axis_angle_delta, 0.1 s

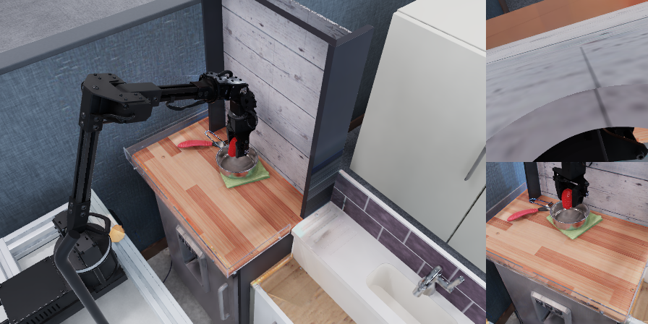R 375 40 73, -2 1 -100, -28 -96 -1, 35. Camera -15 -468 722, 42 53 -74, 78 -63 0

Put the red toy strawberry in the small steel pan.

position: 0.0 0.2 -0.2; rotation: 0.45 0.79 0.41 0.4; gripper: 2.1
